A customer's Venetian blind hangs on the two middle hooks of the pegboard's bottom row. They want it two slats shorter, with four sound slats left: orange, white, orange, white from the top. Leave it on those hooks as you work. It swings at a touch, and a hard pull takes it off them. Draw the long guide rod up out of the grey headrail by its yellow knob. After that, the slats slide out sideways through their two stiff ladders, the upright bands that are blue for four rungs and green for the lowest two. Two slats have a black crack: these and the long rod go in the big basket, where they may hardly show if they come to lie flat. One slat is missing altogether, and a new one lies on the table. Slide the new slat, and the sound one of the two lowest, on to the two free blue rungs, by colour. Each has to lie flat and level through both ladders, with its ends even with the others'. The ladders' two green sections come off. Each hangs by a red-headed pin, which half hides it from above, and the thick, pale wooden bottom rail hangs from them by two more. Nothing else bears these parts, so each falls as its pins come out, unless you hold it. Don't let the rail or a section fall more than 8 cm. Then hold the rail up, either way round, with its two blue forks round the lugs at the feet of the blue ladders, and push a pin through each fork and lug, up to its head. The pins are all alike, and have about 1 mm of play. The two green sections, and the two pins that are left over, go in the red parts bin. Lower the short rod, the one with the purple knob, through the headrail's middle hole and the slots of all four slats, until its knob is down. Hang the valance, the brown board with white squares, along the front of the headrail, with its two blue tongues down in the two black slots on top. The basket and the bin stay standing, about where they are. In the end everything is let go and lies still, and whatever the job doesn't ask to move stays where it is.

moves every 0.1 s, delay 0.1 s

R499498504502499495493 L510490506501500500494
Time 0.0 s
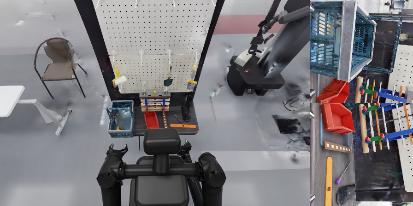C556 R542805373480526594598513517106e565752247 L429807369510515598599487492106e444754247

R498496509504498490494 L519481513501500501494
R498496509504498492495e523505510 L519482512502500501495e487496496
R498496509504498493491e530505512 L519482511502500500490e480496496
R496496510504496490492 L524481512501502501491
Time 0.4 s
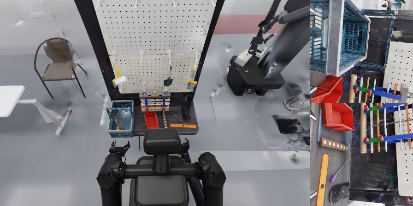C556 R542804376481524595598502519099e569753249 L434801373509513599599488493099e443753247

R494495512505497489494 L527475515502502501494
R497497508503498493500e521503513 L517483510e484498501
R497497508503498493492e528502515 L517483510501500500491e478498502
R497496510504497489492 L523480512501502502492
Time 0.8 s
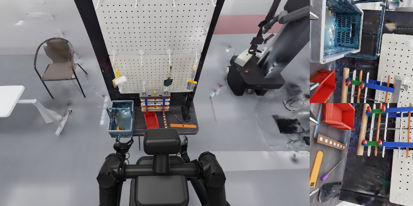C556 R541802380481521596597488522092e576754254 L442794379509512599599489492091e438753247

R495495511505497489494 L528474515502502501494
R498497507503498493500 L517482511e484501508
R498497508503498493491e516501513 L517482512502500500491e478502511
R497496510504498490491e518502516 L522480514502502502491
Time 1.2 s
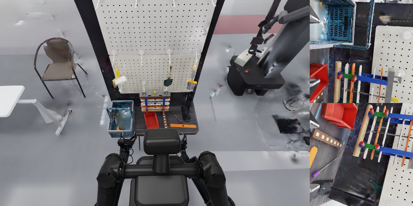C556 R540801383481518597594475523084e581755259 L449787383509511599599491492083e434753249

R496495512505496488494 L528473517503502502494
R496497507503497493500 L517481511e487503513
R499497508503498492492 L517481512502500500491e484504515
R498497510504498490492 L522479514502501501491
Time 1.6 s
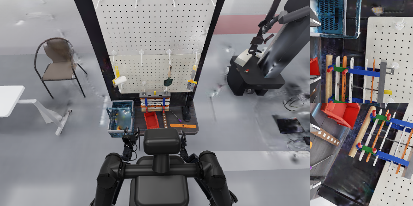C556 R539799386479515597589461525076e585756263 L457780389509510599599493491074e430755254

R498495512505498489494 L527472517503501501494
R498497508503499493500 L517480512e494506515
R498497508503498493491 L517480512502501500491e492506518
R498497509504498490491 L522479514502501501491
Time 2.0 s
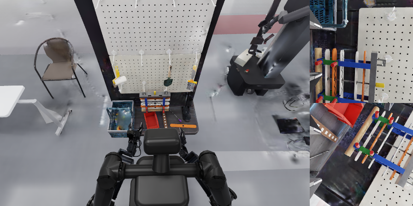C556 R538798390478512597582449525068e586757267 L465772394510508599599495490066e428758260

R498495512505498488494 L526472517503501501494
R498497508503498492500 L518480512e499506519
R499497508503498493492 L517479512503500500491e497506521
R498497509504498490492 L521479514502501501491
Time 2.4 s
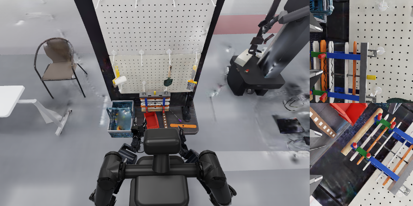C556 R538797394477510597574437524060e587758270 L472764399510506599599496490058e429761268

R497495511505497488494 L526472516503501501494
R498497508503498493500 L517479512
R499497508503499493491 L518480512502500500492e501505525
R498497510504498490491 L520479515502500501492e501505531
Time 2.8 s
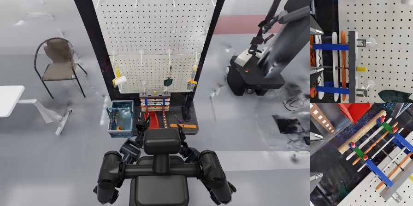C556 R537795397476507597564427522053e588758274 L480757404510505599600497491050e431763277

R498495512505497488494 L526471518503502501494
R499497508503498492500 L517479513
R498497508503498493492 L516480515503500500492
R497497510504498490492 L518482521502500501493e505501536
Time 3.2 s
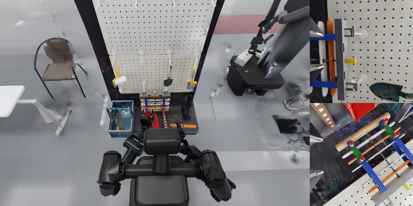C556 R536794401473505596554418519045e589758278 L487749410511502599599500489042e433765288

R498496512505498488494 L522478525502500500495e505499544
R498497508503498493500 L514482518
R498497509503498492491 L511489522
R497496512504497488491 L509495530
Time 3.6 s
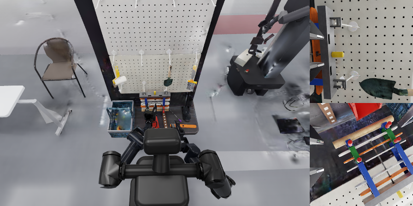C556 R535792404471503596541410515037e590759282 L493744419511501599599500489037e435764300

R497495513505498488494 L509493533e501493537
R496494517506497486491 L505494528e495491534
R494494520507496484492 L503495524
R494492526508496482486 L501498514
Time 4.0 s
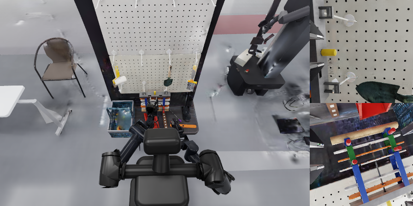C556 R533790411467501595522403509025e590759289 L495743430511501599599500489037e436762310

R493493529507496482490 L501498505
R492494530505497488490 Le488495509
R493496527503499494495 Le486494510
R491498522502499496500
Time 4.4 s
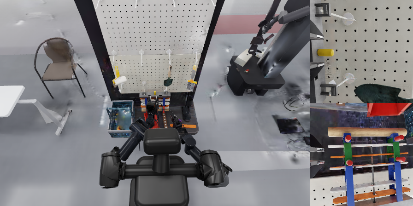C556 R531788422464500593504400502013e589759299 L495742431511501599599499489037e435761313

R492498517501499497500
R494498514501499498500
R495498508 Le489495508
R496499507 Le487494509
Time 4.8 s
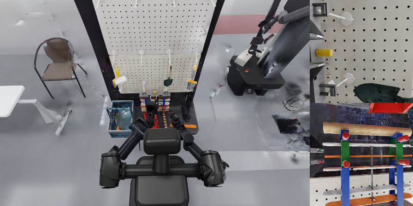C556 R529788427463500593500400500013e586759304 L496743431511501599599499489037e434760315

R496500507
R496499508
R496499507
R495499507
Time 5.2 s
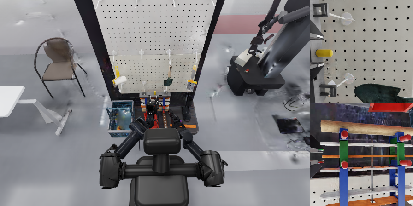C556 R528788430463500593500400500013e585759306 L496742431511500599599500489037e431759316

R496499507 Le491495506
R497499504 Le492496506
R498499501
hold
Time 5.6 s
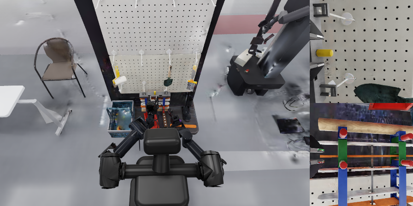C556 R527788431463500593500400500013e584759308 L495742431511500599599500489037e430758318

hold
hold
hold
hold
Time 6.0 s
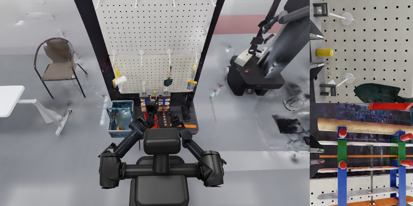C556 R527788431463500593500400500013e584759308 L496742431511500599599500489037e430758318

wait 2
L502500509
L504500516
L504499513
L503498511
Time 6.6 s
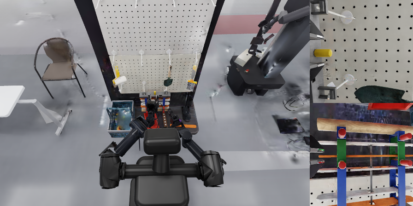C556 R527788431463500593500400500013e584759308 L496743435511501599599500489037e431757321

L503499512e500494512
L503498512e499493513
L502497510
L501499508
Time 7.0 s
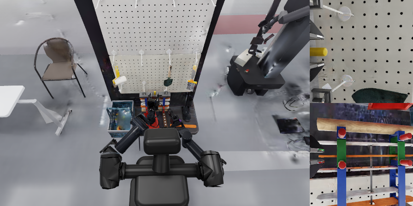C556 R527788431463500593500400500013e584759308 L497743440511500599599500489037e432756324

L502499507
L503499507
L503498507
L502499505e497494509
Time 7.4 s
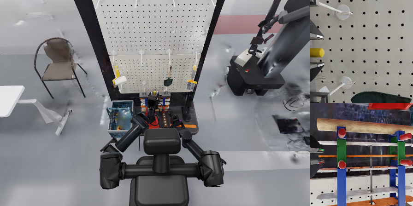C556 R527788431463500593500400500013e584759308 L497743442511501599599500489037e432755326

L502499502501500500462e495495507
L500499501501500501462
L500499500500500501474
L500499500500500500485
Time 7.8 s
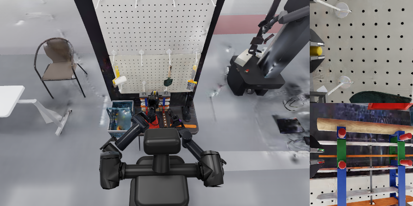C556 R527788431463500593500400500013e584759308 L498743443511500599599500489015e432753328

L500499500500500500485
L500500500500500500485
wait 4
L500486500
L500471500
L500453501
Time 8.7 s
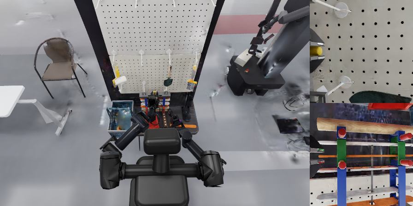C556 R527788431463500593500400500013e584759308 L498739443511501599599500489015e431752330

L499448501
L499445501
L500445501
L500444501
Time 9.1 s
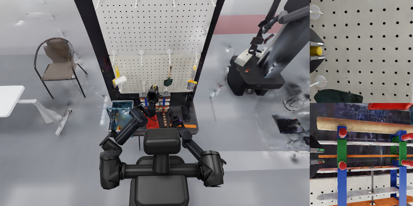C556 R527788431463500593500400500013e584759308 L498720443511502599599501489015e432747337

L500444501e501478525
L500444500e501475526
L499444501
L499444501
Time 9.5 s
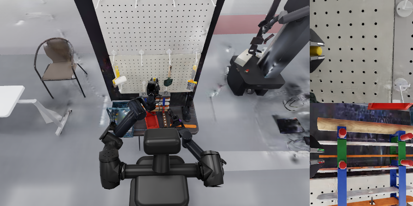C556 R527788431463500593500400500013e584759308 L498701443511502599599501489015e433739345

L500443500
L500463500
L500484500e497490507
Le494496502
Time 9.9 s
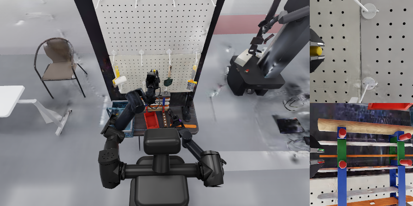C556 R527788431463500593500400500013e584759308 L498687443511500599599500489015e436732351

hold
hold
hold
hold
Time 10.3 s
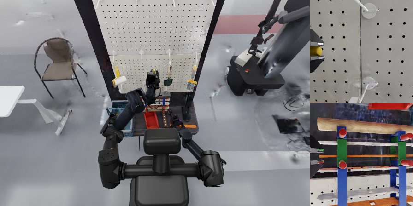C556 R527788431463500593500400500013e584759308 L498687443511500599599500489015e434732351

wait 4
L494499486
L489498472
L490498475
L488500476e483504492
L485502471e479505490
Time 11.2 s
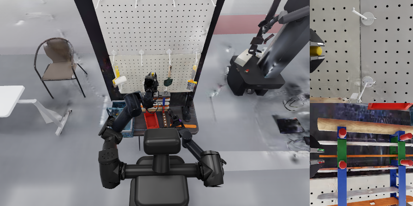C556 R527788431463500593500400500013e584759308 L494686433511500599599500489015e431734348

L482501468501499499490
L488502478
L483509484499499498490
L476515484499498497490
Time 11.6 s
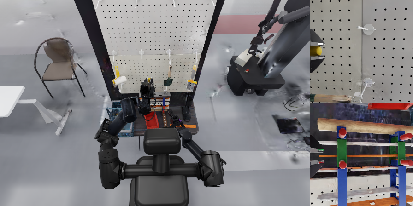C556 R527788431463500593500400500013e584759308 L489687423510500599599498490015e425738343

L470519482499497496490
L480515488
L480517493499498497490
L476520494499498496490
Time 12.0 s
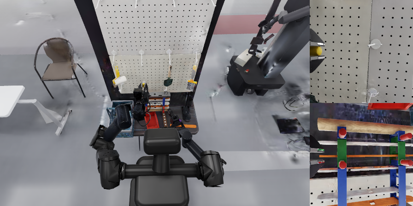C556 R527788431463500593500400500013e584759308 L479692418507499600600493493015e418743335

L470526493498497496490
L478519495499498497490
L479519495499498497490
L474521493499497496490
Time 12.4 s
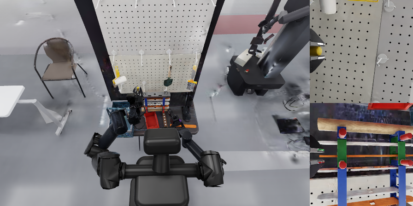C556 R527788431463500593500400500013e584759308 L470699416504499600599487496015e411747323

L470526493498496496490
L480520495498498497490
L479520494498498497490
L474521493499497496490
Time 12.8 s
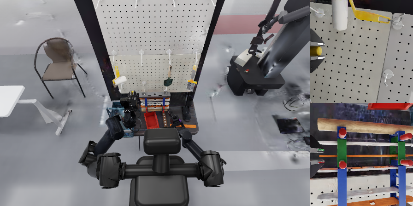C556 R527788431463500593500400500013e584759308 L461706413501500600598482500015e406749311

L470527493498496496490e491506458
L480521494498498497490e496505471
L479520494498498496490
L474520493499497496490
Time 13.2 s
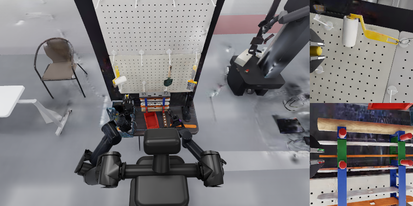C556 R527788431463500593500400500013e584759308 L451714411497501600597476503015e403751299

L469526493498496496490
L479521495498498497490
L479521494498498497490
L474521493499497496490
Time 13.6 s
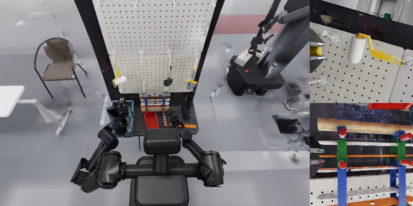C556 R527788431463500593500400500013e584759308 L442720409494502600595470506015e401750287

L469527493498496496490
L479521495498497497490
L479521494498497497490
L475521493499497495490
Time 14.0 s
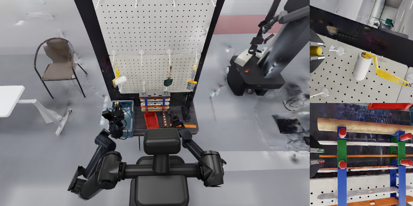C556 R527788431463500593500400500013e584759308 L433728407490503599593466510015e402749278

L470528492498495495490
L479521494498497496490
L482522495499495496490
L479525495500492495490
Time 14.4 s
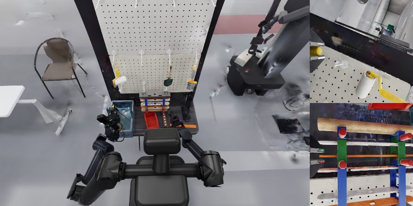C556 R527788431463500593500400500013e584759308 L423735405485504599590460516015e405750270

L478534494499491493490
L486524496500494495490
L489525497500492495490
L488530496501489494490
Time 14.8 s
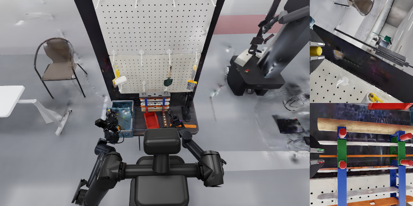C556 R527788431463500593500400500013e584759308 L416746403474505596585454526015e412753267

L490531497500489493490
L492532498501488493490
L492533498502485493490
L497527499501489494490
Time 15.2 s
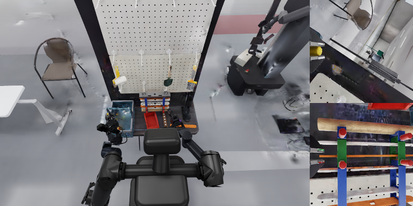C556 R527788431463500593500400500013e584759308 L411759401457506590574446540015e423759268

L498525500501489494490
L494530499502485493490e519510517
L498526500501490494490e505505516
L500523502501490495490
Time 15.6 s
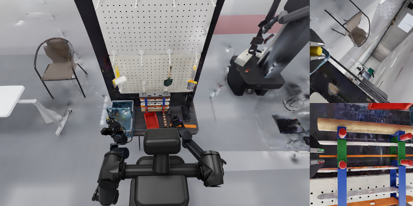C556 R527788431463500593500400500013e584759308 L410769401443509582562440550015e434763273

L495528501502485493490
L500534502501484489490e526509529
L500529503500484489490e518506532
L502521506500485489490
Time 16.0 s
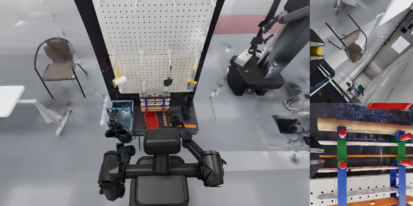C556 R527788431463500593500400500013e584759308 L407781400427516567542433561015e442765282

L504520506500485488490
L504518506501485487490e518500534
L503518505500484487490e507498537
L504513509500486488490
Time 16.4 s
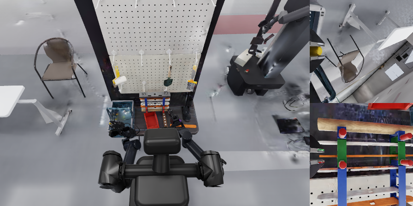C556 R527788431463500593500400500013e584759308 L408790401418530549514428568015e448766295

L505512510500487488490
L506513508500486487490e501493539
L506512508500486487490e499490540
L504510510500487488490
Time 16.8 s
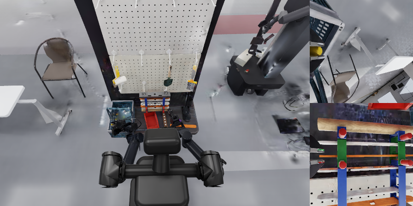C556 R527788431463500593500400500013e584759308 L410797402417547531485429568015e450763309

L504511510499487488490
L505514508499487486490
L505513508500488486490
L505515507501489485490
